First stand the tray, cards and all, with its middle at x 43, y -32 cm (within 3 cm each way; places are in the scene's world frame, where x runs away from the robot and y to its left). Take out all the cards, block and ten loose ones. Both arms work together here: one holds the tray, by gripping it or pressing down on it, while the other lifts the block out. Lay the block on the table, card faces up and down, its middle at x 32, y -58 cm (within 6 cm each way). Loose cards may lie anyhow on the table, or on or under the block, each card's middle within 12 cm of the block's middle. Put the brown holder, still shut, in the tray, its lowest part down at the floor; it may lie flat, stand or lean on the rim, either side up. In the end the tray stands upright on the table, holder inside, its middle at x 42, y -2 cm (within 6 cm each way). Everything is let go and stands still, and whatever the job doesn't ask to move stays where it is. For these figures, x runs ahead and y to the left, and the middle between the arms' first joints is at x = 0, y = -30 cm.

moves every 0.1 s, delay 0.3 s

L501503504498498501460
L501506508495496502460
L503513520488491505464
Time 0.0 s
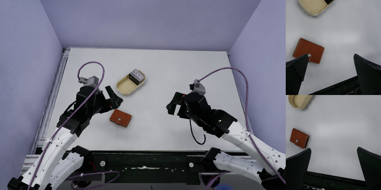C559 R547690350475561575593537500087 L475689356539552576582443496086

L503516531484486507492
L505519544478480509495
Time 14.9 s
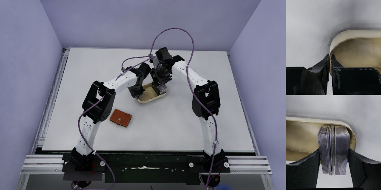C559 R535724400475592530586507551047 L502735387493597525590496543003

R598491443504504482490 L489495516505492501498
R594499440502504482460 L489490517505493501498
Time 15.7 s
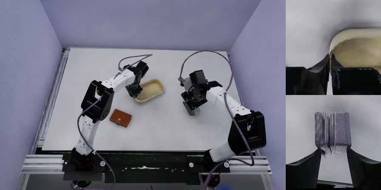C559 R581722363500595532586483549046 L496734388489597523587498550002

R491514521511499505490 L444485513507511495499
R492515516508499504490 L441488516508513493499
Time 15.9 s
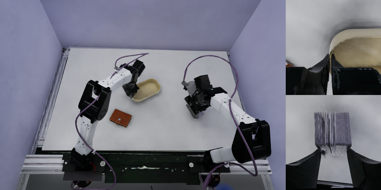C559 R583722362500593536585481549047 L487733388486597521586501551002

R493517511505499503490 L440488519509515492499
R495515505502500503490 L439490521509516492499
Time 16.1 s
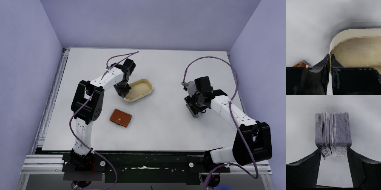C559 R582724365499591541585479549047 L474732387484597519586504552003

R497514499 L439490522510518492499
R498511494498500502540 L444490524511518493499
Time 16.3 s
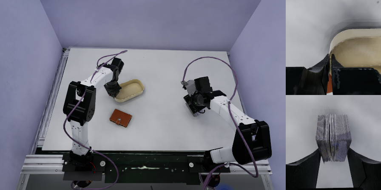C559 R581725368498589545585478548047 L461731386484597518586505551002

R499509491498500502540 L448489524512518493499
R498505490497500502537 L457488525512518494499
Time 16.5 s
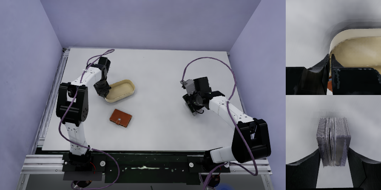C559 R581726370497588547585477548047 L447731387486598517587504549002

R493492499502500505500 L464488527513517495499
R490480506504500508500 L477488529514516495499
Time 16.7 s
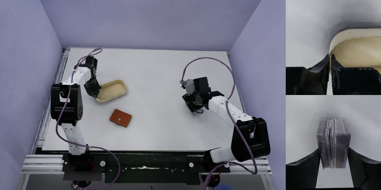C559 R582729368500590543584477549082 L436732386488598516588503547002

R489473506503500509500 L487488532514514495499
R489468507501500514500 L499491534514512495499
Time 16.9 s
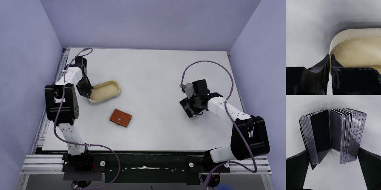C559 R583731366501591540584478549086 L427732385490598515590503544002

R488464510501500518500 L507494535514511495499
R488466512500500521500 L512499535514509495499
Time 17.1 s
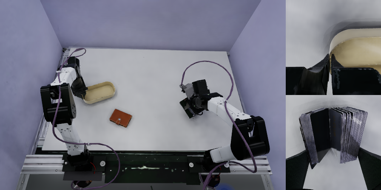C559 R583730364501592538584478549086 L422731385490598515591503541002

R488470510499499523500 L513503535514508495499
R490477511498498522500 L513507535514508495499
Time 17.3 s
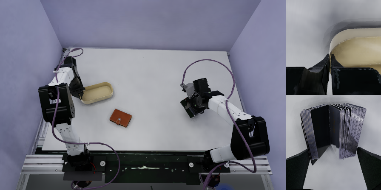C559 R583728365499593537585481549086 L420731385490598515592503540002

R493483512497497522500 L513511534514507495499
R494489512499496518500 L513511533513507495499
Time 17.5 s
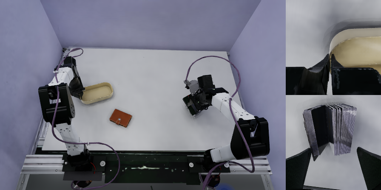C559 R584724366493593535588489547086 L420731385491598516592502538002

R493490513502496516500 L513510531513506496499
R489488512505496513500 L512508530512506496539
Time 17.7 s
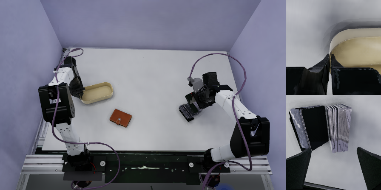C559 R586723366487594531589498545086 L420732386492598517593501538002

R487485513506496511500 L512507528511506496539
R487483514507497509500 L511504529511506497532
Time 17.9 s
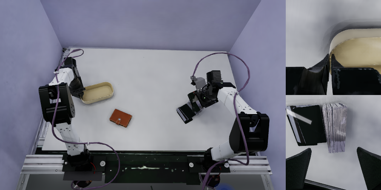C559 R587725366482595527589504545086 L421733386492598518593500538002

R487483514507497508500 L511499532513506497500
R488483514507498508500 L511497532514506497500
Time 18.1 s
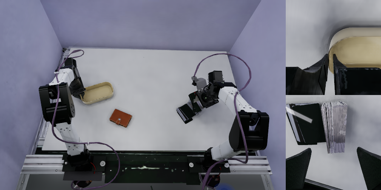C559 R587725366480594526589506546086 L421735386492598517593501538038

R488483513507498508500 L512496533514506496500
R489485512507499507500 L511496531513505496500
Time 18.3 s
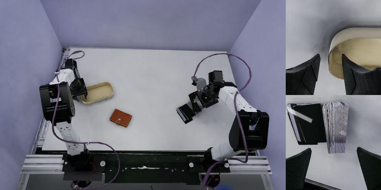C559 R587725366479594526588506547086 L421736385492598516593501538040

R491489508505499505500 L510497527512504496500
R494492505504499504500 L508497523510503497500
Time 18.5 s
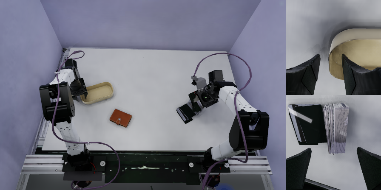C559 R586723368477593527588507547086 L420736387492598518593501537040

R497493505504500502500 L505497518508502499500
R499494505504500501500 L501498512505501500500
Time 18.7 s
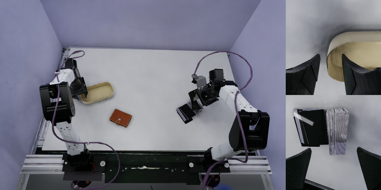C559 R585723368475593528587509548086 L421736388494598520593499536040

R501495504503501500500 L499499507
R501498502 L499499503
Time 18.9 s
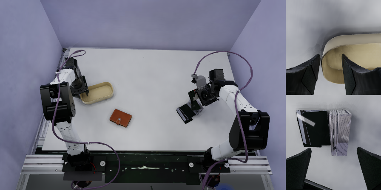C559 R584722369472592529587511549086 L423735392496597525594495534040

hold
L498499500
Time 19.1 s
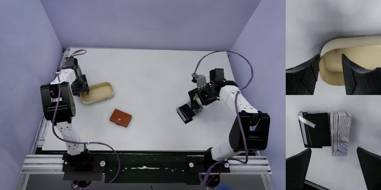C559 R584721369472591530587510549086 L423735393496596527594494533040

L499499500
L499499500
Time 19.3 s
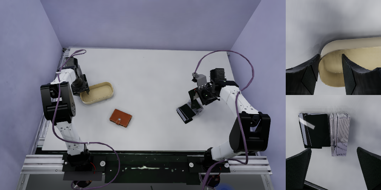C559 R584721370472591532587510549086 L423735393496596528594494533040

R501501499
R501501499
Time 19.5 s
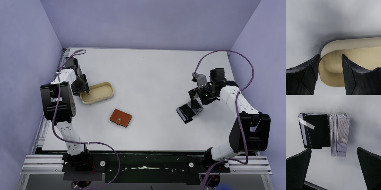C559 R584721370472591532587510549086 L423735393496596528594494533040

hold
R501501499
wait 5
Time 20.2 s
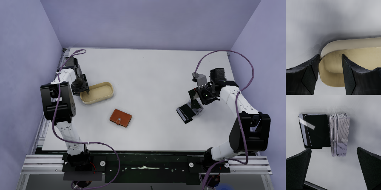C559 R584721370472591532587510549086 L423735394496596528594494533040

R502505503
R504509507
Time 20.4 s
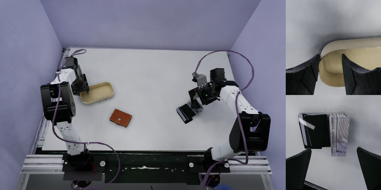C559 R584721370472591532587509548086 L423735394496596528594494533040

R504518508500500500480
R503528507500499500480
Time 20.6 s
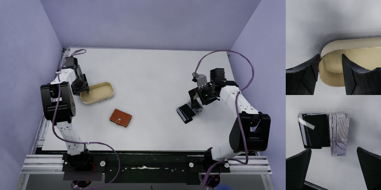C559 R584721370473591532587509548086 L423735394496596528594494533040

R500531505500499500485
R499532500
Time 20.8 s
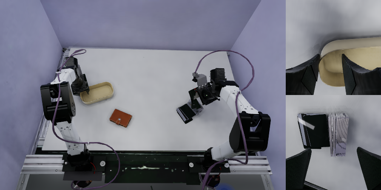C559 R585721371473591532587509548081 L423735393496596528594494533040

R499523499499498500484
R499515500499498500484
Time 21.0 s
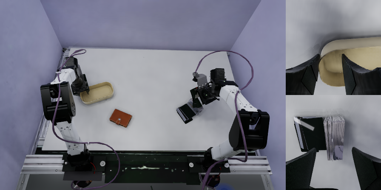C559 R585725372473590533588509547066 L423735393496596528594494533040

R499510500499498500460
R499510498498498500460
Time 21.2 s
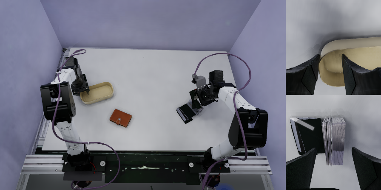C559 R585728372473591533588509547062 L423735393496596528594494533040

R499510497498498500460
R499510497498498500467
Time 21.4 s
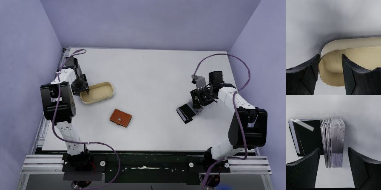C559 R585728372473590534588509547043 L423735393496596528594494533040

R499510497498498500467
R499510497498498500467
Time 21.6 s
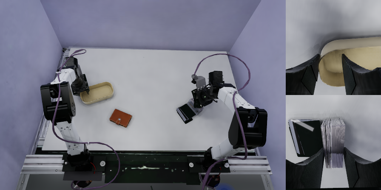C559 R585728373473590534588509547034 L423735393496596528594494533040

R499508497497499502490 L500493499
R499506497495499505490 L500486498
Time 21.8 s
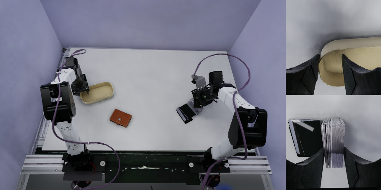C559 R585728373473590534588509548034 L423735393496596528594494533040

R499503497491498512490 L503469495500500500540
R499500497487498519490 L505453492501500500540
R498500496483498527490 L522440484501505500536
R495501492480498532490 L538431476502509500508
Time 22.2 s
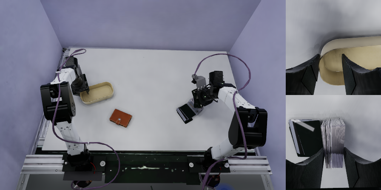C559 R585728373471590533587511547034 L423734393496596527594494533045

R492502489478497536490 L547443471503523501505
R488503487477496538490 L549462467502535501500
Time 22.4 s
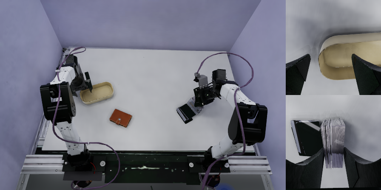C559 R587727374461588527586524545034 L424729392497597525595495532081

R486504484479496535490 L542483466500544502500
R484505481480495532490 L537500464497549503500
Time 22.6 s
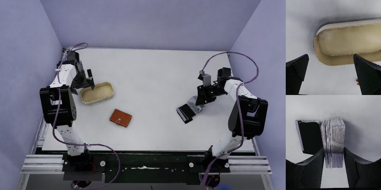C559 R589727376448583521581541542034 L432718390498596528597495524086

R483507479484495523490 L537505465497553503500
R486509479486495517490 L537503468498555502500
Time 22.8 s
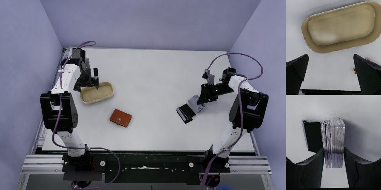C559 R590728377434573516573557537034 L439713386501595530600497505086

R490507481490495509490 L538499470500556501500
R495507484492495503490 L538497471501556500500
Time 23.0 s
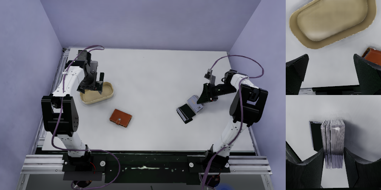C559 R588728377426566513566567535034 L443715383505596527599499488086

R498506487494496500521 L537499469501556500500
R499506488495496499521 L537500468500556500500
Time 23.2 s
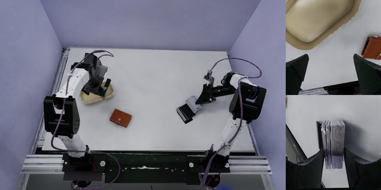C559 R586729376419557510557576532034 L450716378510597522590500457086

R504506491495496498520 L536501468499556500500
R507501495496497500500 L537501468499555500500
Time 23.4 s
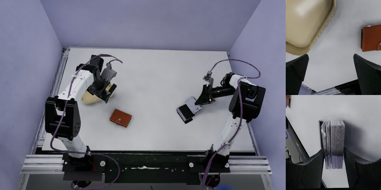C559 R585729375418556509556576532034 L456716375515597519576501434086

R514493502497499501500 L536501467498555500500
R522491508 L535502466498555500500
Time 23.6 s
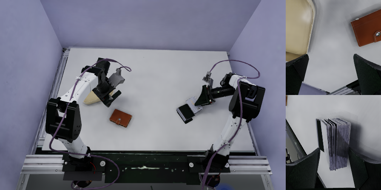C559 R586732374420559506558575532054 L462717371517597514555502417086

R523481510502500494500 L534503466498555500500
R521471507506500487500 L534506465497555500500
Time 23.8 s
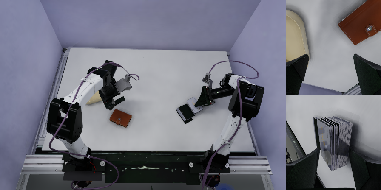C559 R587732374419559504557576532054 L468717368519598509532502405086

R513457501511500478500 L530520467496547500500
R509444502516500472500 L526533470496539499500
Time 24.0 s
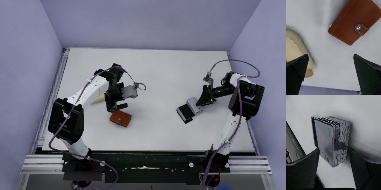C559 R591732377420560505558574533054 L474718364519598504505503400086

R503439502518501471500 L516538477495524499500
R498446501517501473500 L511535487496514498500
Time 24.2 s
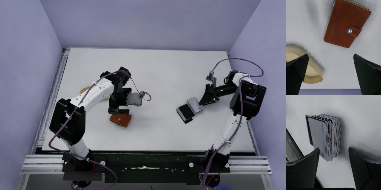C559 R595731377425566505564569534054 L479718360518598500480503402086

R498465498510503480500 L508522495498506497500
R499481496505504486500 L506512496499503496500
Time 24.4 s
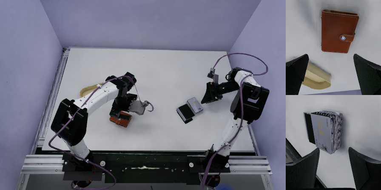C559 R596724378433574510571558540054 L481722357516599496468501405086

R501490497501504492500 L504506494498502496500
R500492498501504496500 L502505492497502497500
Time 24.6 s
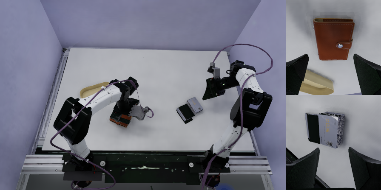C559 R595714378446582518578541548054 L483728356515599493461500408086

R499490499502503498500 L501505491497502497500
R497489499502502499500 L501505491496502497500
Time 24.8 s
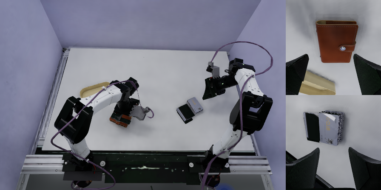C559 R595714378450585518580537547054 L483728357516599495461501408086

R496488498 L501504492497501498500
R496488498 L501500495
